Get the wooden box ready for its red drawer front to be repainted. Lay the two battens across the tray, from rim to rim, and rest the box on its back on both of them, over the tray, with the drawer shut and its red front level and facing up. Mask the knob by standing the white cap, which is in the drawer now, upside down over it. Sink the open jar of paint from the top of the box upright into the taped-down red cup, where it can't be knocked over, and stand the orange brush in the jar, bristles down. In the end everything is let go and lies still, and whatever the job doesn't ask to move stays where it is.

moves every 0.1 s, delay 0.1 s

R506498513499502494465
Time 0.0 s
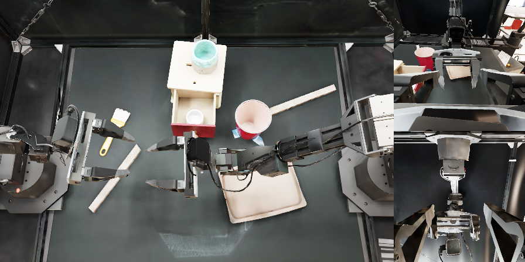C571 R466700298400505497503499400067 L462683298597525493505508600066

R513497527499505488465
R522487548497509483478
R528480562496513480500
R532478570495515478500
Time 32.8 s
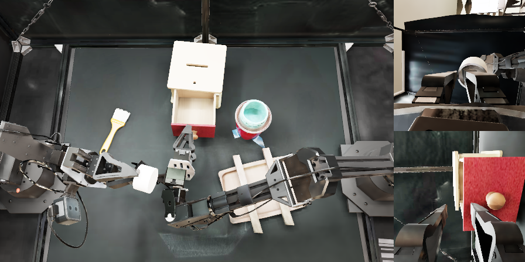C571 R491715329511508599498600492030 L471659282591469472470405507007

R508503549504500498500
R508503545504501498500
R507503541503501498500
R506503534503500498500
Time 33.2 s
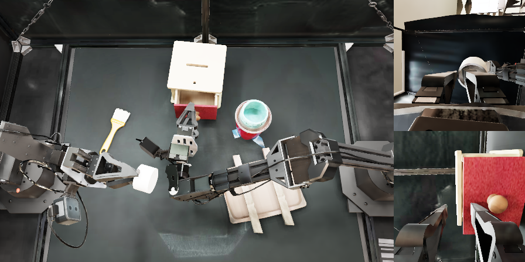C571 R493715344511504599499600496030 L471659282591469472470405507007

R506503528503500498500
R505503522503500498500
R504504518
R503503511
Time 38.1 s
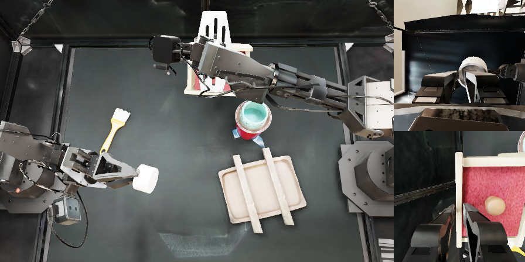C571 R511662352507582557497558418010 L471659282591469472470405507007

R523445459492492505491
R526451457490492505491
R527456454488491505491
R528467450486489504491
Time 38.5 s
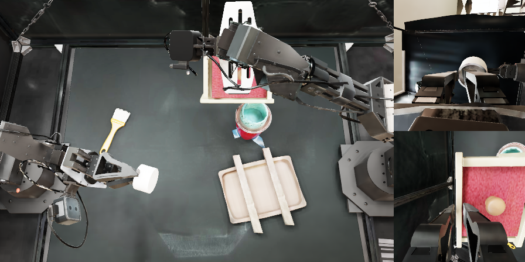C571 R520648340504588547501547412010 L471659282591469472470405507007

R529478447485489504491
R526496448485489503491
R522512449485489501491
R516528454486489500491
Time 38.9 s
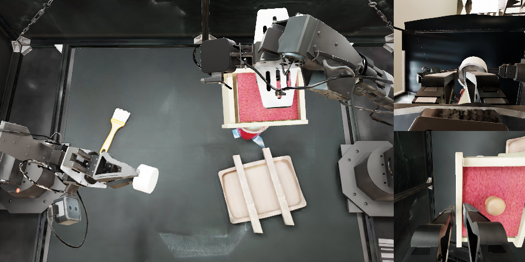C571 R530646325499595530507530405010 L471659282591469472470405507007

R511538458486489500491
R507545463487490500491
R505548466489491500491
R502551469490492500491
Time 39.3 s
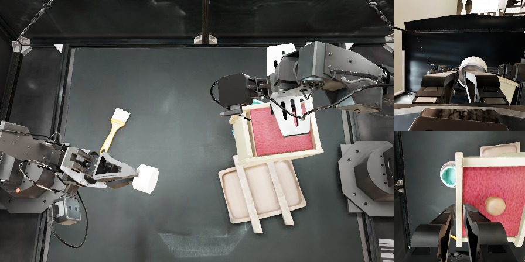C571 R535659316499598518514518402010 L471659282591469472469405507007

R501552470490493500491
R499552473491493500491
R497552474492493500491
R497546478493494500491
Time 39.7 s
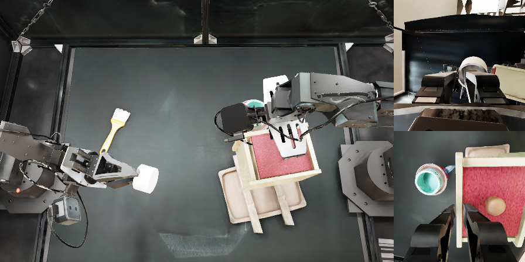C571 R537680309500600507518507402010 L471659282591469472469405507007

R496539479493494500491
R496527482495495501491
R496519485496496501491
R496510488497496501491
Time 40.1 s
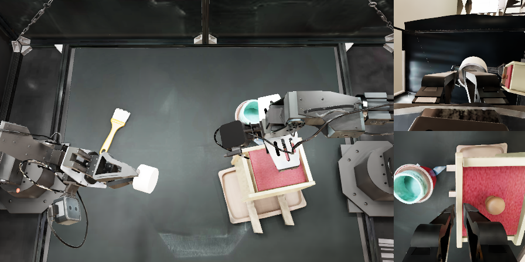C571 R537690306500600503520503402010 L471659282591469472469405507007

R496504488497496501491
R496500489497496501491
R497500490498497501490
R497500490498497501490
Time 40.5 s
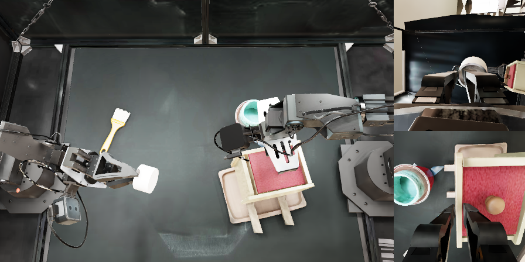C571 R537692306500600502520502402010 L471659282591469472469405507007

R496500490498497501490
R497499492498497501490
R498499494
R498499497
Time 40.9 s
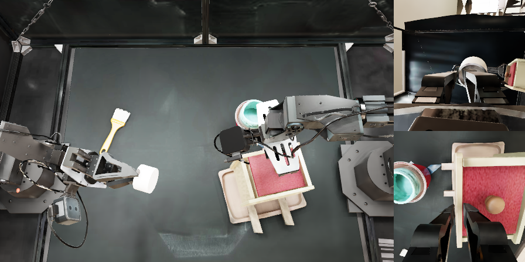C571 R537692304500600501522501403010 L471659282591469472469405507007

R498499499
hold
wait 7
R499511500
R499521500
